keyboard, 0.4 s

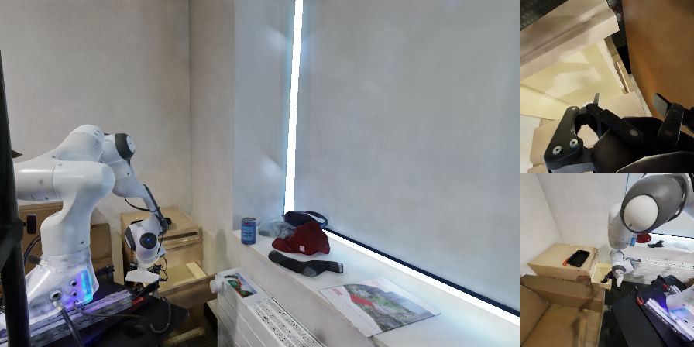R -568 685 1226, -33 76 56, -94 -24 -23, 86. Camera 540, 0 13 99, 100 -2 0

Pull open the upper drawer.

> a19 r2 w28 i2 e2
